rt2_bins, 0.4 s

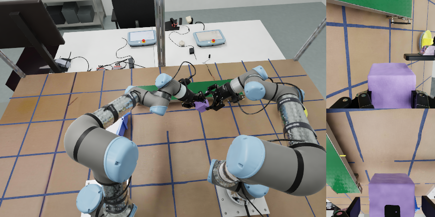R 438 -225 259, 1 71 -71, -100 0 0, 88. L 436 -205 249, -1 -71 -71, 0 -71 71, 52. Camera -106 39 1093, 54 -2 -84, -8 -100 -2

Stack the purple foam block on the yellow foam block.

0 128 128 128 128 127 127 120 128 128 128 128 128 128 221
